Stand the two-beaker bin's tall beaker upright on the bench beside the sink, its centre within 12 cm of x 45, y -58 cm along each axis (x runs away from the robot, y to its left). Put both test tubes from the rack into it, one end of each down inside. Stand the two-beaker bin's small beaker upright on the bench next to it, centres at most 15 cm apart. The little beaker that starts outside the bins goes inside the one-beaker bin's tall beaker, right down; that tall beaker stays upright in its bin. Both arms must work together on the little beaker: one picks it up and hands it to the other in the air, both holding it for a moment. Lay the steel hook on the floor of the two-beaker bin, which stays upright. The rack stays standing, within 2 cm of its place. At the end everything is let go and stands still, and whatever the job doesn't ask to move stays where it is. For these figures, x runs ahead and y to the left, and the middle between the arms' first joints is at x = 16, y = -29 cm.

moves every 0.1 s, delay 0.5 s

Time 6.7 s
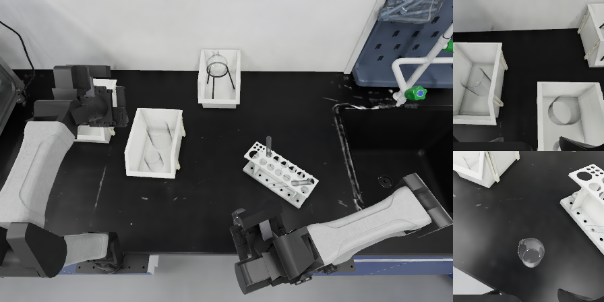C560 R520687295469567567591501541074 L419658370502572570600498499073

hold
hold
R499503504504500501500
R496506508507500503500
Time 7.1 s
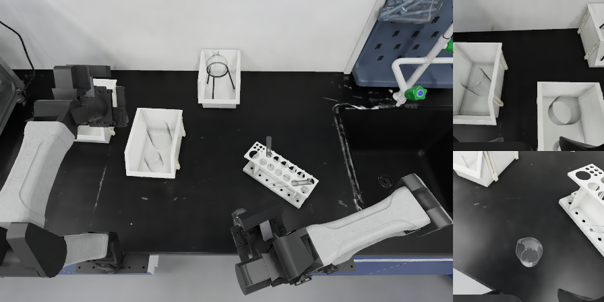C560 R521688295469567568591500541074 L419658370502572570600498499073

R492512514513500507500
R485514517517500511500
R479514518519500515500
R475512518520500517500
R473509516518499518500
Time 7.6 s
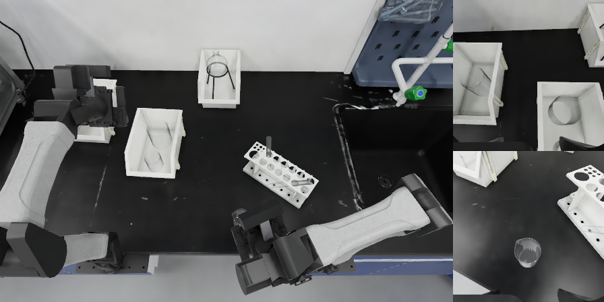C560 R522688296470566569591498541074 L419658370502572570600498499073

R473507514516499517500
R473505511512499516500
R475504510510499514500
R478500506506500512500
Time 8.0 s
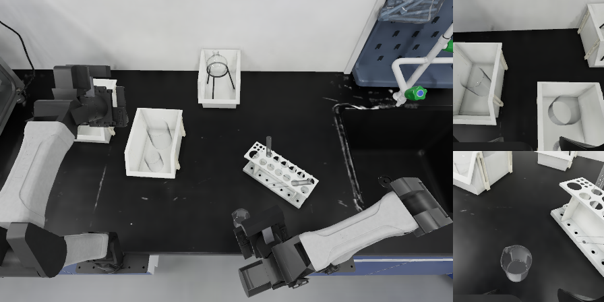C560 R523695303469552580591492540074 L419658370502572570600498499073

R481499505503500510500
R482499504502500508500
R486502506502501507500
R488501504501501505500
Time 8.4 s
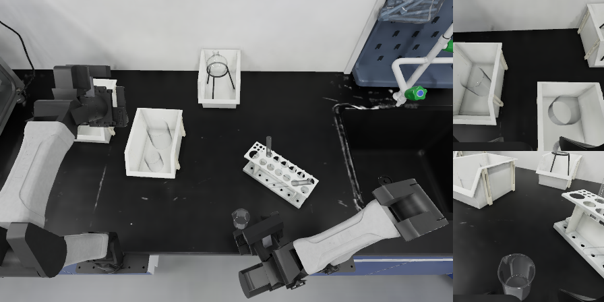C560 R520701309463535586591493542074 L419658370502572570600498499073

R489501503500501505500
R489501503500500505500
R491503504500500504500
R492503504500500503500
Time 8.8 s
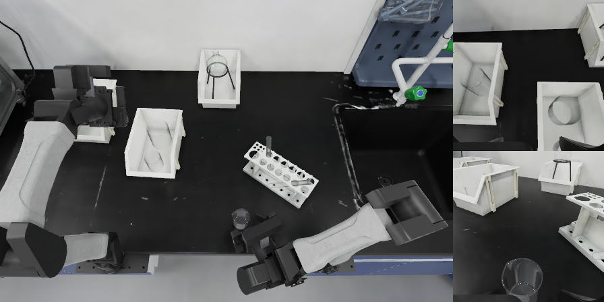C560 R516703311461529587591496542074 L419658370502572570600498499073

R490501503499500504500
R490500502499500504500
R492499501498500503500
R493499500498500503500
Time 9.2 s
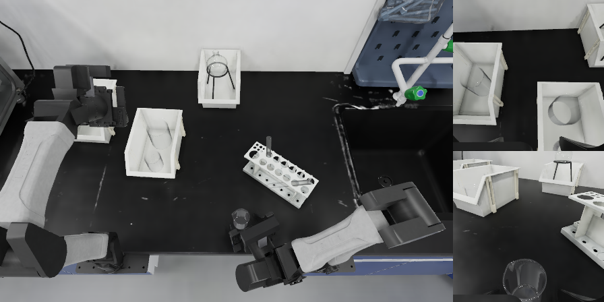C560 R515705312461527588591497542074 L419658370502572570600498499073

R494499499498500503500
R493499499498500503500
R494499499498500502500
R494499499
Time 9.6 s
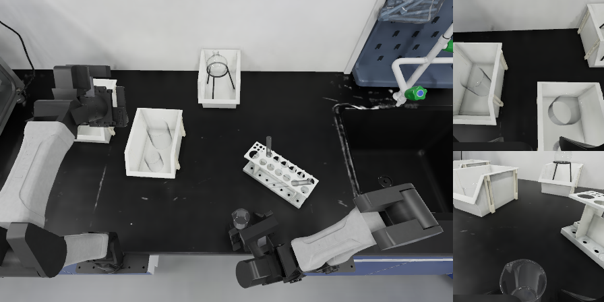C560 R515706313461526588591497541074 L419658370502572570600498499073

R495499499
R495500498
R496499498
R497499498
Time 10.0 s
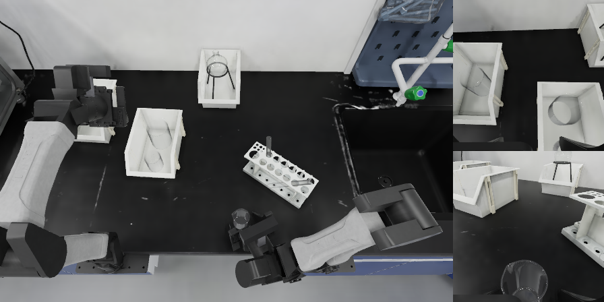C560 R514706313461525588591498541074 L419658370502572570600498499073

R497498499
R497498499
R497497499
R498497500
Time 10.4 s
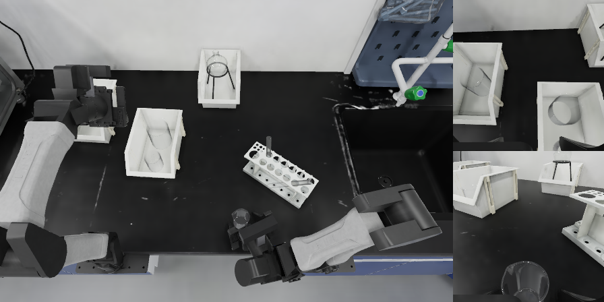C560 R514706313461526588591499541074 L419658370502572570600498499073

R499499500
hold
hold
R500500500500500500460
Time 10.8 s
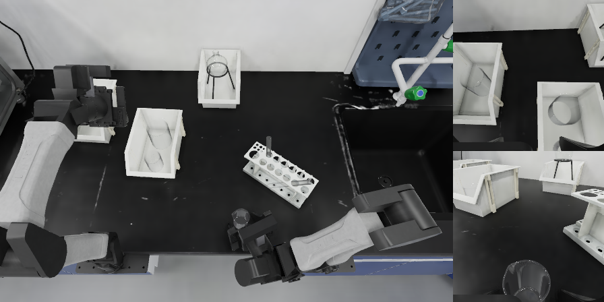C560 R513706313460527588591499541074 L419658370502572570600498499073

R500500500500500500460
R500500500500500500473
R501500500500500500493
R501500500500500500494
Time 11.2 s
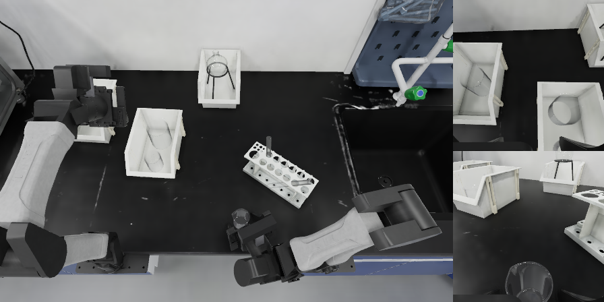C560 R513706313460526588591499541074 L419658370502572570600498499073

R501500500500500500494
R501500500500500500504
hold
hold
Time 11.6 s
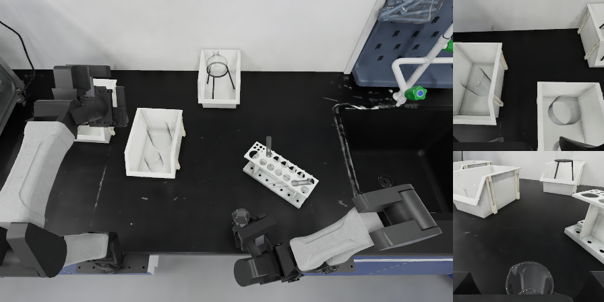C560 R513706313460527588591499541040 L419658370502572570600498499073

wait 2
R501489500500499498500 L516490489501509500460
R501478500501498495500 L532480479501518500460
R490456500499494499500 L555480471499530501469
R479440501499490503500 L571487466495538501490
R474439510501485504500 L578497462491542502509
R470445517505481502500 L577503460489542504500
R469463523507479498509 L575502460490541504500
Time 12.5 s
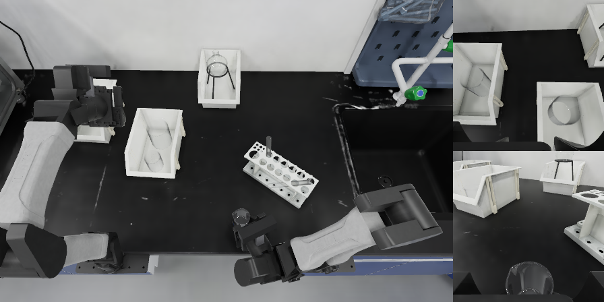C560 R513705313460527588591499542040 L420657370504571570600498497049

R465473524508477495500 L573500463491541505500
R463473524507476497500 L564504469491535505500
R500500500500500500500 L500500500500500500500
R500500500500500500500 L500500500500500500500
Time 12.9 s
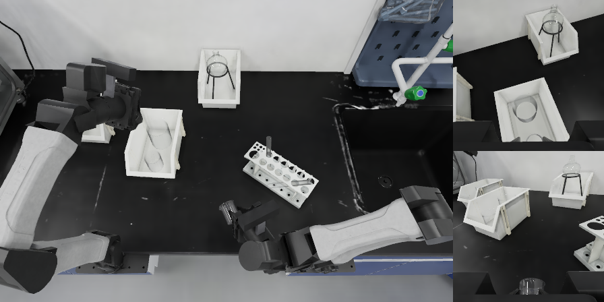C560 R507687315452525584588509547030 L442647362529568567592499462029

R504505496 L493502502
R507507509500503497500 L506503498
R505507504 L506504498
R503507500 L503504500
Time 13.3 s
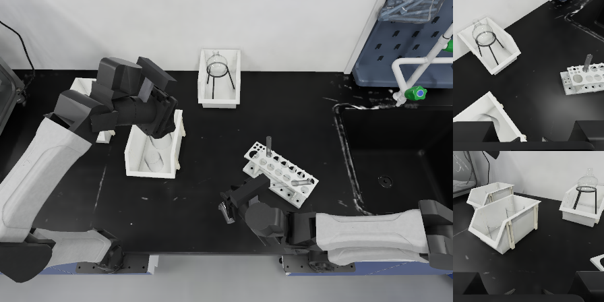C560 R502680326444525579582504557033 L466642353551569551571499430029

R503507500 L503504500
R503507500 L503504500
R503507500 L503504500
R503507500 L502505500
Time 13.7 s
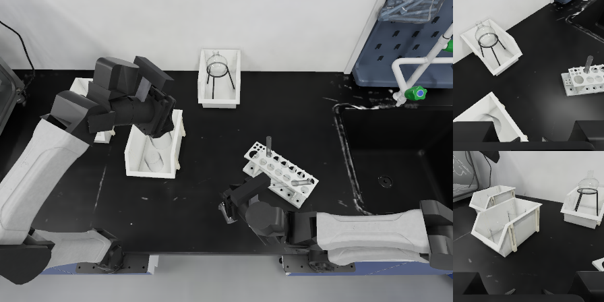C560 R502679326444524579582506557033 L463642354550568554573500432029

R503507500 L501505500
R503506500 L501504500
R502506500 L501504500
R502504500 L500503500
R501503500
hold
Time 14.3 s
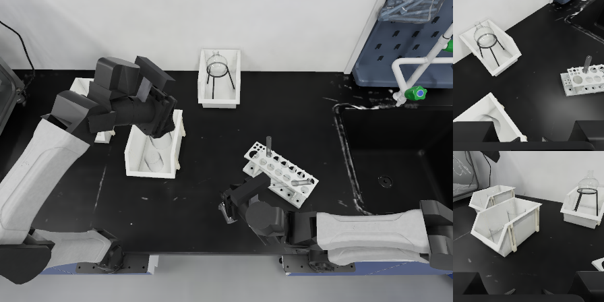C560 R502679326444524579582505557033 L464642354550568553573500432029

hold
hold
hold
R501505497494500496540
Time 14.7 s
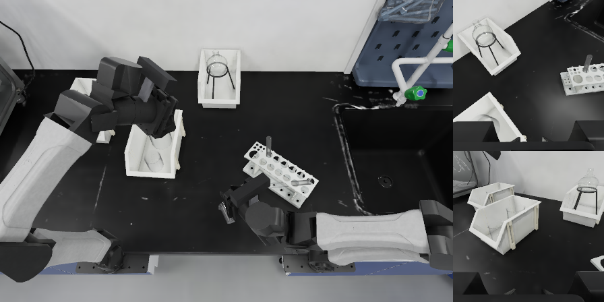C560 R502681326444525579582504557033 L464642354550569553573500431029

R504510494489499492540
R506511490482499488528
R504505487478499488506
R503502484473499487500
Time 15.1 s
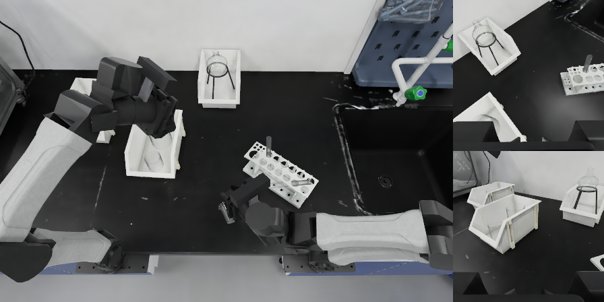C560 R503681326444525579582503557033 L464642354550569553573500431029

R506506482470500484500
R508508480467500481500
R510509477465500479500
R510506477464500479500
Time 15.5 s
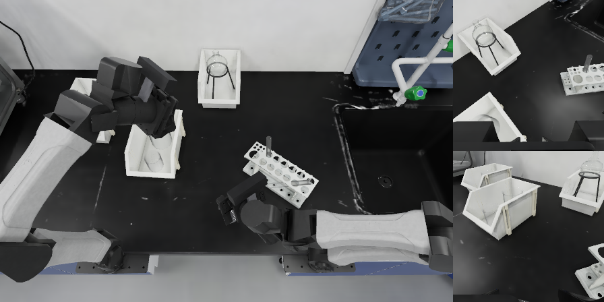C560 R505685324448539576582500557075 L464642354550569553573500431029

R510503477464500478500
R509500478464500478500
R508498478464499478500
R507498480465500479500
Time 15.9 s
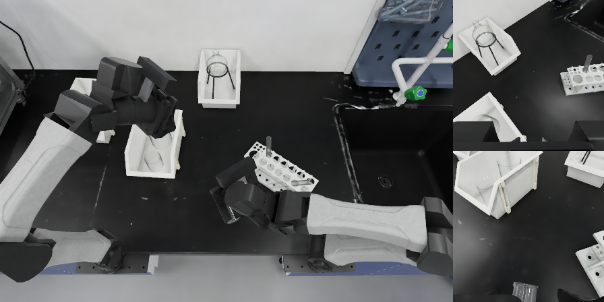C560 R507686321457565562583501556074 L464642354550569553573500431029

R506497483467500479500
R503498487471500482500
R500499492476500484500
R497501496484500490500
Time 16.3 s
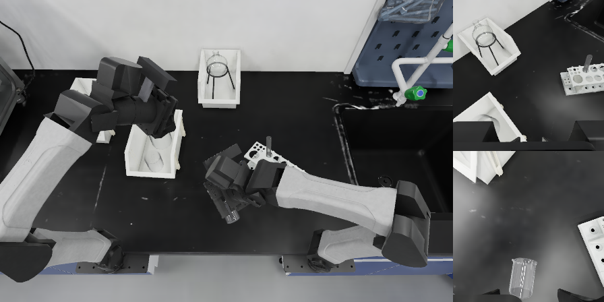C560 R509687317477590536584500555074 L464642354550569553573500431029

R493503500492501494500
R493500501497501498500
R492497503
R491495503
